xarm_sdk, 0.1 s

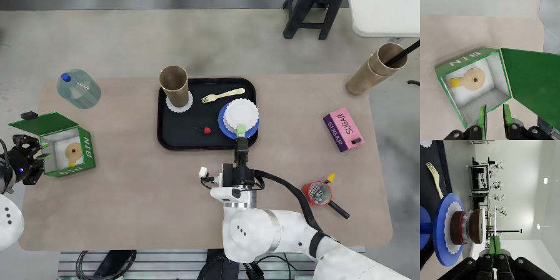R 528 -101 160, 100 -4 -1, 1 -1 100, 2. L 471 457 161, 50 1 -87, 87 1 50, 26. Camera 314 -17 875, 25 1 -97, -1 -100 -1
right.set_servo_cartesian([528.0, -101.3, 160.4, 90.5, -0.3, 87.5])
right.set_gripper_position(17)
left.set_servo_cartesian([470.7, 457.4, 161.5, 150.2, -0.2, 90.5])
left.set_gripper_position(256)

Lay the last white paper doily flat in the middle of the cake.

right.set_servo_cartesian([536.4, -101.1, 158.5, 90.4, -0.2, 87.8])
right.set_gripper_position(0)
left.set_servo_cartesian([470.7, 457.4, 161.6, 150.2, -0.2, 90.5])
left.set_gripper_position(249)
